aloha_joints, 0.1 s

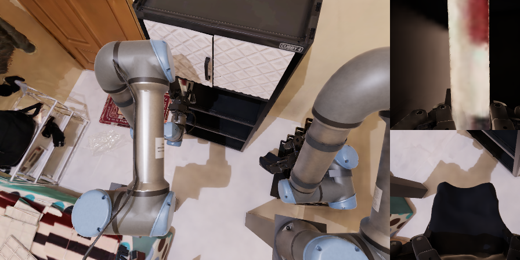R joints -77 -146 -152 34 118 -24, 285 -247 694, -1 48 -88, 61 -70 -39, 67. L joints -81 -163 -119 292 -80 -183, 620 218 707, 99 -2 16, -2 -100 0, 33. Camera 87 -5 1618, 31 14 -94, 18 -98 -8
[-1.407, -2.845, -2.082, 5.091, -1.396, -3.188, 0.38, -1.352, -2.540, -2.661, 0.595, 2.063, -0.426, 0.77]

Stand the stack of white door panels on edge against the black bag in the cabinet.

[-1.407, -2.853, -2.076, 5.093, -1.396, -3.188, 0.53, -1.352, -2.540, -2.661, 0.595, 2.063, -0.426, 0.32]
